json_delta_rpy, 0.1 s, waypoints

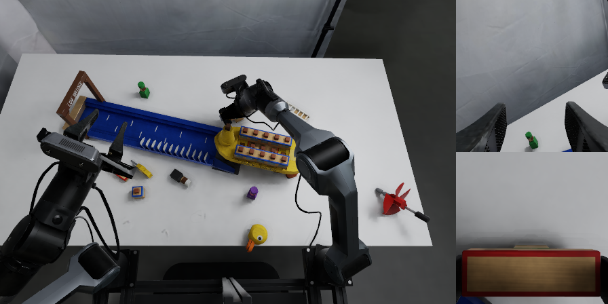R 476 -57 43, 32 17 -93, 46 -89 0, 99. L 242 212 391, 96 -25 -15, -29 -87 -39, 47. Camera -6 2 851, 38 -2 -92, -1 -100 2

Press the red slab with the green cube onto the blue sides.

{"right": {"position": {"x": 2.4, "y": 1.1, "z": 4.7}, "rotation": {"roll": 0.2, "pitch": -1.0, "yaw": 0.2}, "grip": 0.96}, "left": {"position": {"x": -0.2, "y": -0.2, "z": 0.6}, "rotation": {"roll": -0.1, "pitch": -0.1, "yaw": 0.0}}}
